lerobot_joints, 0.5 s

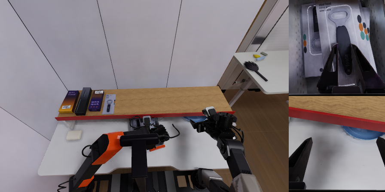R joints -10 59 -52 26 16 -10, 245 -321 205, 81 12 -57, 15 -99 1, 92. L joints -72 125 -103 47 47 -64, 262 -38 89, 72 2 -69, 4 -100 2, 19. Camera -106 -14 840, 64 -2 -77, -5 -100 -1
{"right_j1.pos": -9.6, "right_j2.pos": 59.0, "right_j3.pos": -51.7, "right_j4.pos": 25.5, "right_j5.pos": 15.7, "right_j6.pos": -9.5, "right_grip.pos": 99, "left_j1.pos": -71.8, "left_j2.pos": 124.8, "left_j3.pos": -103.1, "left_j4.pos": 46.8, "left_j5.pos": 47.2, "left_j6.pos": -64.4, "left_grip.pos": 20}

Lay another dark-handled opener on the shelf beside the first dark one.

{"right_j1.pos": -9.6, "right_j2.pos": 59.0, "right_j3.pos": -51.7, "right_j4.pos": 25.5, "right_j5.pos": 15.7, "right_j6.pos": -9.5, "right_grip.pos": 100, "left_j1.pos": -73.6, "left_j2.pos": 104.9, "left_j3.pos": -72.7, "left_j4.pos": 32.9, "left_j5.pos": 44.6, "left_j6.pos": -58.1, "left_grip.pos": 0}
